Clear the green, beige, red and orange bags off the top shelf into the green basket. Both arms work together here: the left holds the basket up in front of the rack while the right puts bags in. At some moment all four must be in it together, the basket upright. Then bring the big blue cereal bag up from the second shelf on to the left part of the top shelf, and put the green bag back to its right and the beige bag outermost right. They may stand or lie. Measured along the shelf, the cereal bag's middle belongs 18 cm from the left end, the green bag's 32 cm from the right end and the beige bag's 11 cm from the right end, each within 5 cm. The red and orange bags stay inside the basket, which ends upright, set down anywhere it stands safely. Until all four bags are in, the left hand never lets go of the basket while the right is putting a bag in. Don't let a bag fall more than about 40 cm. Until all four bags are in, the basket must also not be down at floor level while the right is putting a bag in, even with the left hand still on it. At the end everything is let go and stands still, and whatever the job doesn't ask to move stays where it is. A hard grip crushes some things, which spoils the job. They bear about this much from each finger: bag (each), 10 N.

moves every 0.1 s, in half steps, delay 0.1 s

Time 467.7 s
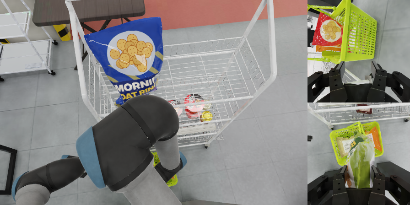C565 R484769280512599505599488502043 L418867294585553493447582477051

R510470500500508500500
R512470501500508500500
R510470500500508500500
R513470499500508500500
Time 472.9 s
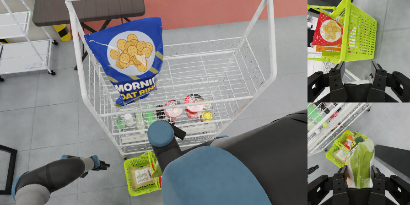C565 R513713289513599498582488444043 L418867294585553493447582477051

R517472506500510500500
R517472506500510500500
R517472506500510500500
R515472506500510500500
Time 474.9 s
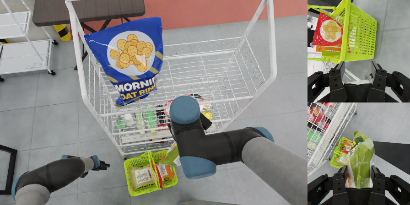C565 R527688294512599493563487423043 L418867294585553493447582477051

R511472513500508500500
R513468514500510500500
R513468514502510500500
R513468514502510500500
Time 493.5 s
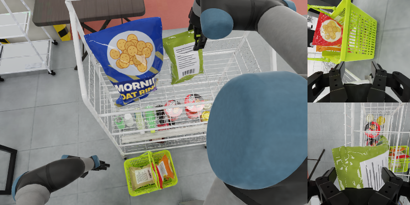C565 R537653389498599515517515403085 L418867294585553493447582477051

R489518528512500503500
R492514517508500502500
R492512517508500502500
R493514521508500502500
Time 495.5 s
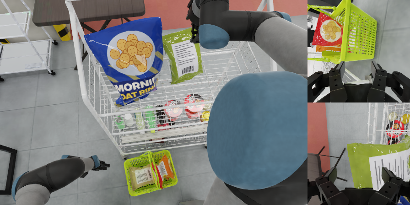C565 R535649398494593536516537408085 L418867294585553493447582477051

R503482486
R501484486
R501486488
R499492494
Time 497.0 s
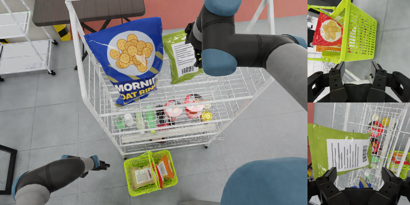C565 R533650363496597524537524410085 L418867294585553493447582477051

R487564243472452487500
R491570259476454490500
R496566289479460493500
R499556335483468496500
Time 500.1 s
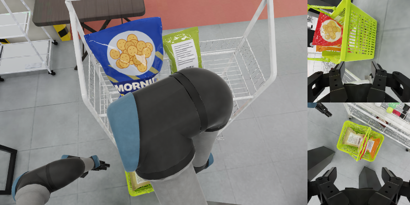C565 R495743284500600500581500559085 L418867294585553493447582477051

hold
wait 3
R497506503500498500500
R488526514500492498500
R476556529499482498500
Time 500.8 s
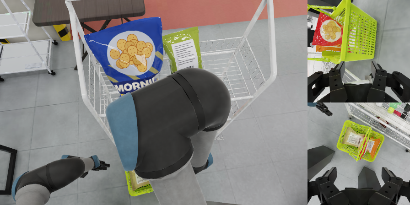C565 R494744284500600500580500560085 L418867294585553493447582477051

R463590542499470496500
R453618548499462496500
R447646549499454494500
R446670544499450494500
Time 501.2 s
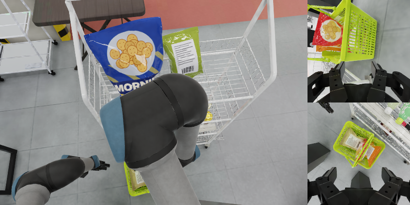C565 R487761292502600500567498575085 L418867294585553493447582477051

R446690534498444493500
R452704519498442493500
R458712502498440491500
R470714487498442491500
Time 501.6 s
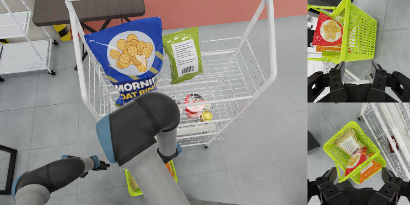C565 R478796298506600501537497593085 L418867294585553493447582477051

R482706471496442493500
R493694461496446493500
R503676453496450493500
R510652453498456493500
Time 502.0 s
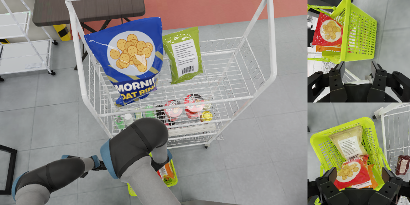C565 R474833293511599502501498600085 L418867294585553493447582477051

R513624454497464495500
R513590464499472496500
R510556476499484498500
R505524489499492498500
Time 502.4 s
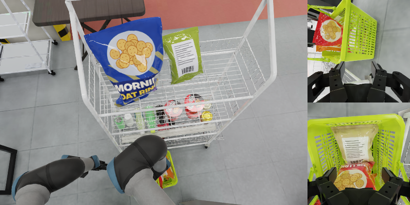C565 R477855285513599503480500598085 L418867294585553493447582477051

R501506496
hold
hold
R499498504
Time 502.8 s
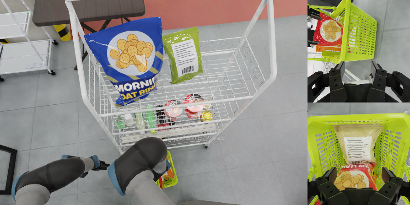C565 R477857284514599503478501597085 L418867294585553493447582477051

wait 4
R501510502500500500460
R506520501500500500460
R509530498500500500460
R511532497500500500462
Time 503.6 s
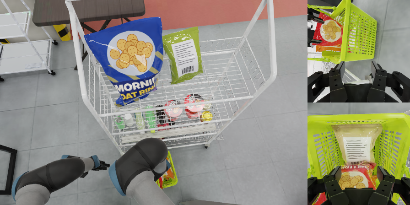C565 R477859284514599503477500597061 L418867294585553493447582477051

R514534495500500500476
R514532495500500500489
R514532495
R514534495
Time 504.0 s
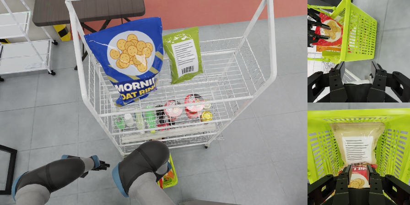C565 R479864284514599503477500597030 L418867294585553493447582477051

R516536496
R514534495
R514532495500498500500
R514532493
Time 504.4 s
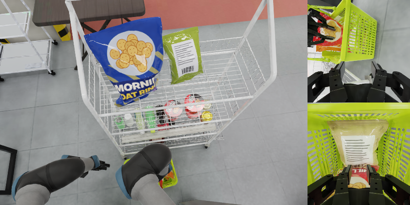C565 R480870284513599503477500597030 L418867294585553493447582477051

R516534494
R514530495
R516530496
R516530496
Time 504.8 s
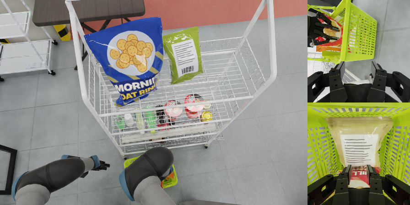C565 R482875283513599504476499597030 L418867294585553493447582477051

R516534496
R513526497
R513524497
R514522495
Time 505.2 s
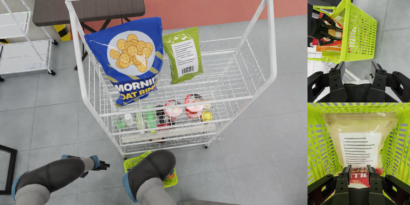C565 R484879283513599504476499597030 L418867294585553493447582477051

R514524495
R512522495
R511520497
R509514496
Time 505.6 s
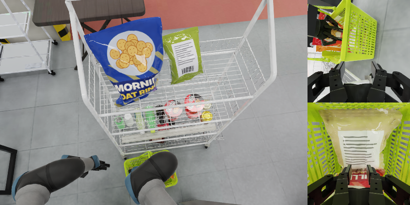C565 R485883283513599504476499597030 L418867294585553493447582477051

R509512496
R507514496
R509516496
R509514496
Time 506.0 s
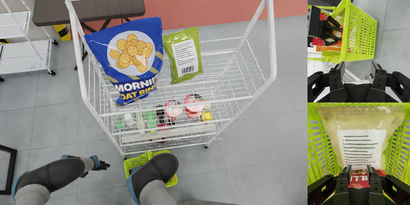C565 R486885283513599504476499597030 L418867294585553493447582477051

R509512496
R507512496
R507512496
R507510496
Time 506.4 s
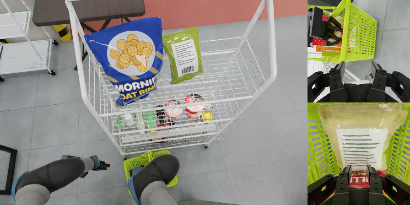C565 R486887283513599504476499597030 L418867294585553493447582477051

R507510498
R505510497
R505510497
R505508495
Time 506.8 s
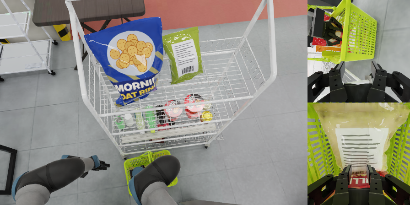C565 R486888283513599504476499597030 L418867294585553493447582477051

R505508495
R505508495
R505510495
R505508495
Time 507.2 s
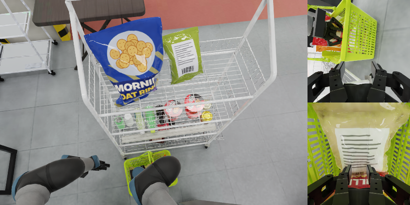C565 R487889283513599504476499597030 L418867294585553493447582477051

R505508497
R505508497
R505508497
R505508495
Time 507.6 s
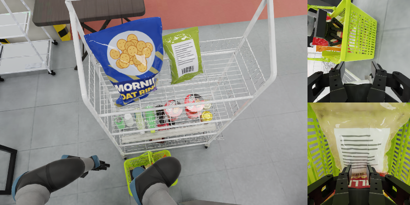C565 R487890283513599504476499597030 L418867294585553493447582477051

R505506495
R505504495
R505502497
R505502497
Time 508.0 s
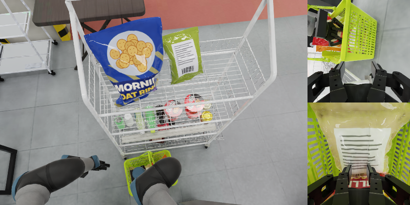C565 R487890283513599504476500597030 L418867294585553493447582477051

R505502497
hold
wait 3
R502500500501500496500
R506500499502500492500
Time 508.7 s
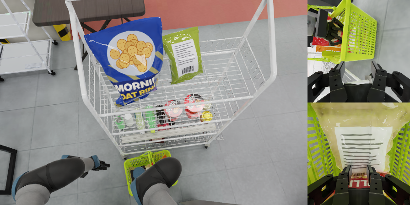C565 R487890283514599504476500597030 L418867294585553493447582477051

R510498500504500484500
R510496502505500479500
R511494505505500479500
R509494506504500483500
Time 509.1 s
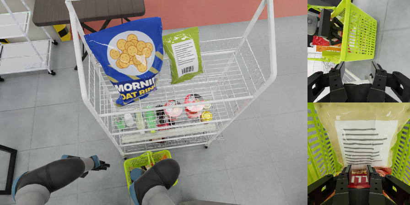C565 R490890282524597506476500597030 L418867294585553493447582477051

R511496507503500488500
R510496509502498492500
R519498507
R526498504
